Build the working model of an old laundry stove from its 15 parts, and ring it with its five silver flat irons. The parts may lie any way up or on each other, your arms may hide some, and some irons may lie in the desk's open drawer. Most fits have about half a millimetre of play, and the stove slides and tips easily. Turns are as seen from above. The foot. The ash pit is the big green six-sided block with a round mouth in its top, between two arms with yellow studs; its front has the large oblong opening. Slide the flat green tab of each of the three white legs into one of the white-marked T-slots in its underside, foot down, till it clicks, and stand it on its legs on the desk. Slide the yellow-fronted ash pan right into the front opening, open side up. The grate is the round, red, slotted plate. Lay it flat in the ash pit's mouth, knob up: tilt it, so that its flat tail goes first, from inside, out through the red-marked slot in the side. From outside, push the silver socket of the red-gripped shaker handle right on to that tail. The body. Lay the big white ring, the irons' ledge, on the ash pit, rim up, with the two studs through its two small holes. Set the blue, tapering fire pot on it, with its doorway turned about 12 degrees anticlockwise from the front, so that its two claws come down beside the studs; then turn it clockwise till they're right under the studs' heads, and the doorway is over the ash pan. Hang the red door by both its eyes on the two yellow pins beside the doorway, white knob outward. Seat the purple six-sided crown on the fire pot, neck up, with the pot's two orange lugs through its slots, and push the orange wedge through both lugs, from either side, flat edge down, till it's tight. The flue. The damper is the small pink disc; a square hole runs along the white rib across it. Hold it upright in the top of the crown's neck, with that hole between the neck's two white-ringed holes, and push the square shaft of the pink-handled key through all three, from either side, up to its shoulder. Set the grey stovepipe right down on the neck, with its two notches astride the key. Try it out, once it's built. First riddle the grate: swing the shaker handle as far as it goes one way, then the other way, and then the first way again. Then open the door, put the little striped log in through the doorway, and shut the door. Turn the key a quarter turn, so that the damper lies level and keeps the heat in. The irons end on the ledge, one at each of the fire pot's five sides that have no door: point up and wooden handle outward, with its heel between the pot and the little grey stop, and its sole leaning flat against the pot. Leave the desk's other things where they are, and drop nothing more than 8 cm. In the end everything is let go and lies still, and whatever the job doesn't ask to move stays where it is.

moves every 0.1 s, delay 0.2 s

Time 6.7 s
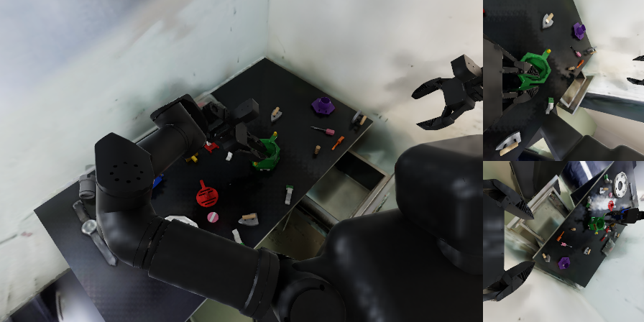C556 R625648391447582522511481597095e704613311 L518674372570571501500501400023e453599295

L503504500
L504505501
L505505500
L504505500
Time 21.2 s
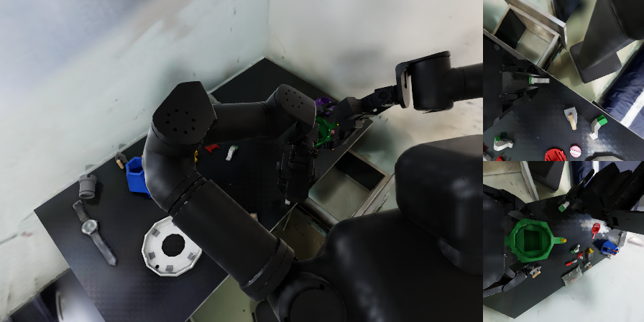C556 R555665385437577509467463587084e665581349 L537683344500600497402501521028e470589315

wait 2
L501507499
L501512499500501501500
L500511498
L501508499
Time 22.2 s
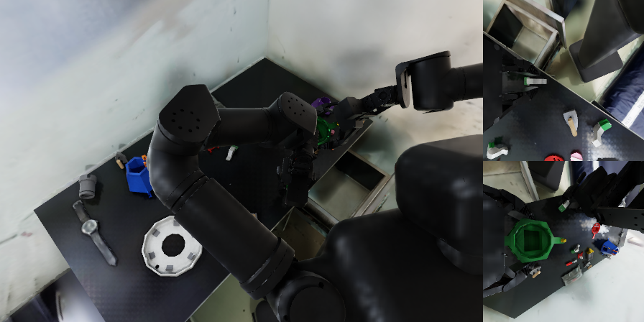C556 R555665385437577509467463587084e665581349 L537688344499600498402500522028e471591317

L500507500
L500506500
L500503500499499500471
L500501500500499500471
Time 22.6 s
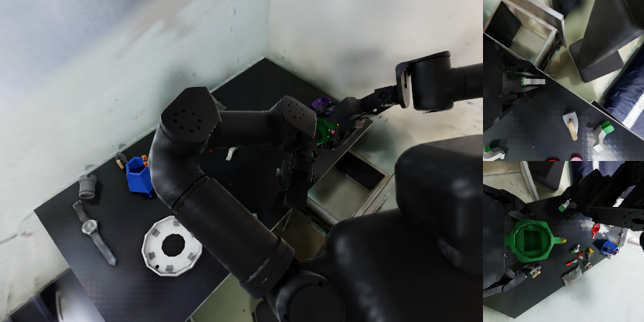C556 R555665385437577509467463587084e665581349 L537691344499600497402500522028e471593317

L500500501500500500480
L499500500500500500487
L499500500500500500486
L500500500500500500486
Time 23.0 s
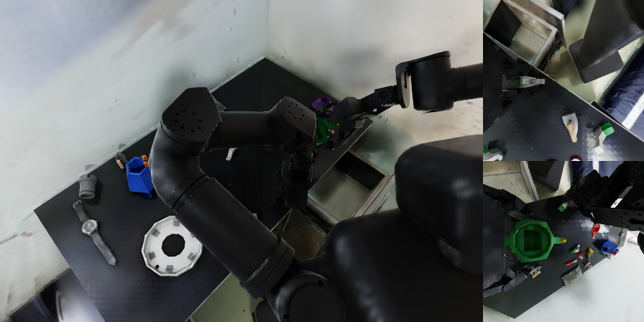C556 R555665385437577509467463587084e665580349 L537691344499600497402500521014e471592317

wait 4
R500486500498500499490 L501486502501501499490
R501473501496499499490 L502473503502501498490
R500469507492498498490 L505467511506504494490
R503476508487499497490 L507469516509507490490
R503482509485499495490 L509472519511508488490
R503484508484498495490 L510475519512508488490
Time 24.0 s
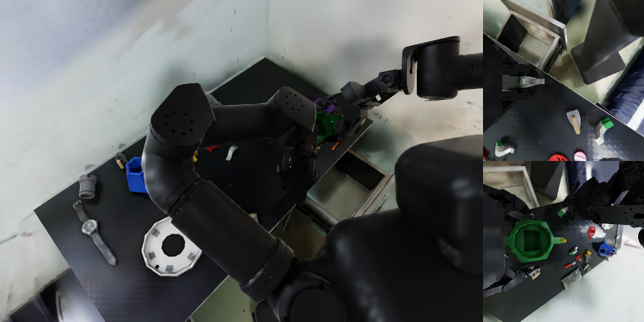C556 R557658385440580498464475590084e664578348 L539682346506600502403505525014e469590314

R503486508484498494490 L510476518512507489490
R503487508484498494490 L509476518512507489490
R502488507487498494490 L509476518512508489490
R502490507489499494490 L509476517512507489490
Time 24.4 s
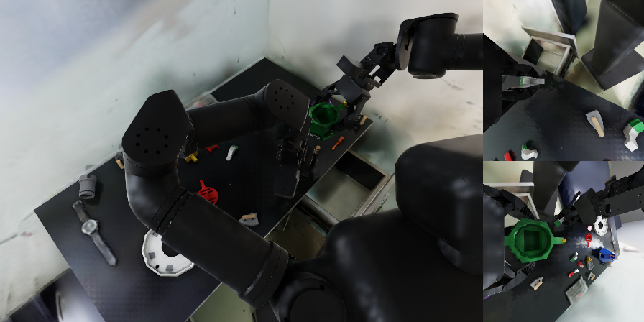C556 R559652386448582476460502592084e657577351 L543672354524596517409516538014e463590307

R499494504494500497490 L509478516511506490490
R497497503 L508482513510505492490
R498498500 L507486510508504494490
R498498500 L504491506504502497490
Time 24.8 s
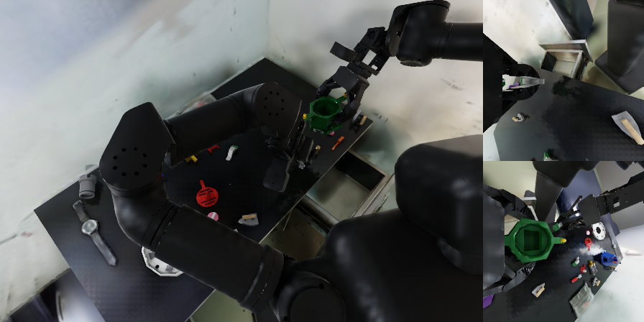C556 R560650388454581465459516590084e650577353 L546664361540587529416522549014e458592302

R498498499 L504494507502501498490
R498498499 L505494508502501498490
L505494508503501499490
L504495508
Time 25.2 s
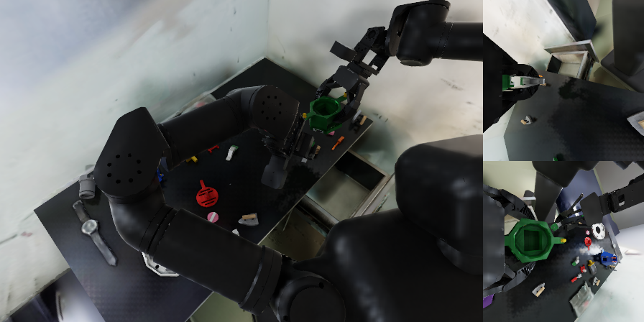C556 R560649388454581465460516590084e650577353 L548661364545583532419523553014e457593301

L504496507502501498490
L504496507
L503496506502500499490
L503495506
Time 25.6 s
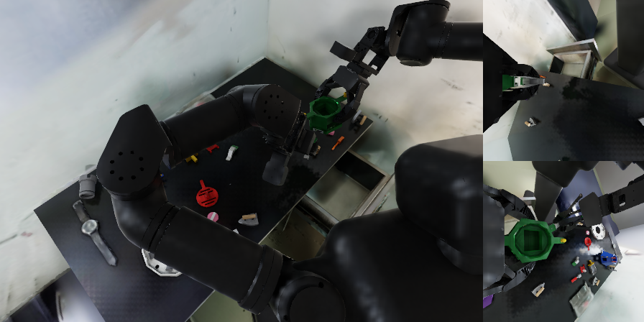C556 R560649388454581465459516590084e650577353 L550659366546582534420523555014e458593302

L502496503
L502497502
L501498501
L501498501
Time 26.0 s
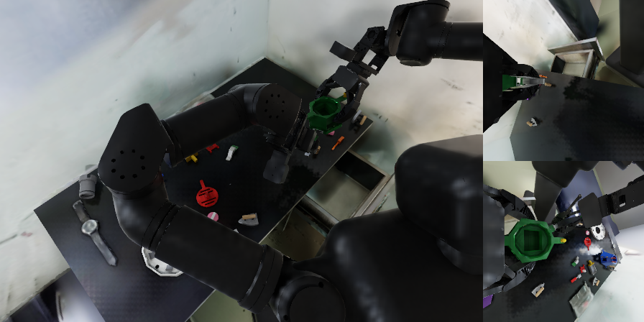C556 R560649388454581465459516590084e650577353 L550659368547581535420522556014e459593302

L501498501
L501498501
L500498501
L500498501
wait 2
L502499503500501499490
L503499505
L503501506501500500490
L503501505
L503500505
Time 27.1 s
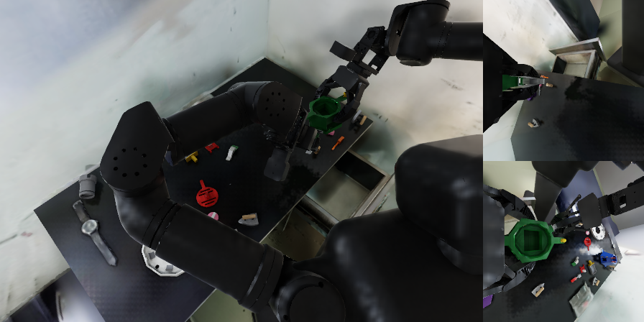C556 R560649388454581465459516590084e650577353 L551658369548580535421523556014e459593303

L502500504501500499490
L501500503
hold
hold
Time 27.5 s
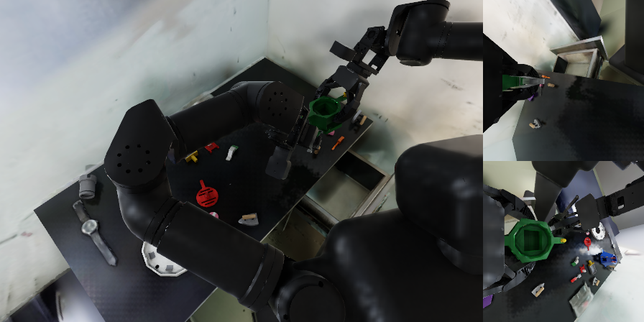C556 R560649388454581465459516590084e650577353 L552658371548580536421523557014e460593304

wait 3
L500501501500500502490
L501501502
hold
L500500501
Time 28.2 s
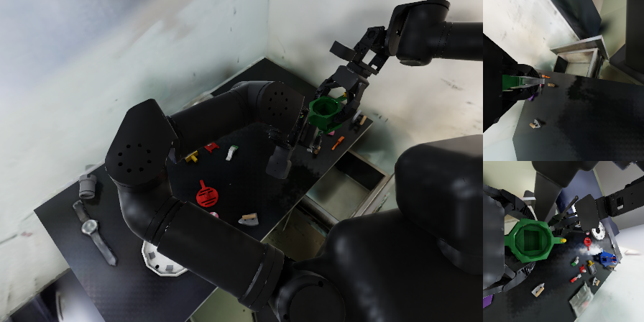C556 R560649388454581465459516590084e650577353 L553658372548580536421522557014e460593305

L500500501
L500500502
L501500503
L501500502
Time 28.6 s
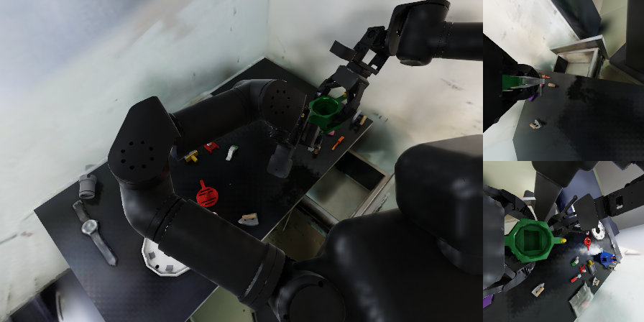C556 R560649388454581465459516590084e650577353 L553658372548580536421522557014e461593306

hold
hold
hold
L502500503
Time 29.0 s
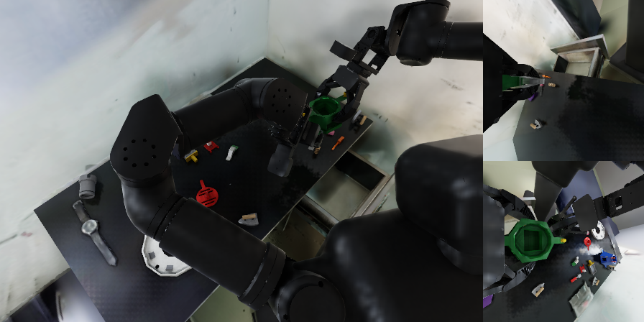C556 R560649388454581465459516590084e650577353 L554658373547580536420522557014e462592307

L504499506499500501490
L502499504
L502499504
L503499505
L503499505
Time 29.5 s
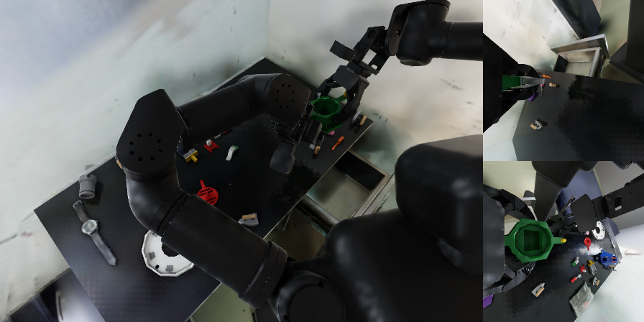C556 R560649388454581465460516590084e650577353 L555658374547581535420521556014e463591308

L503499504
L503499505
L503499505
L502499503
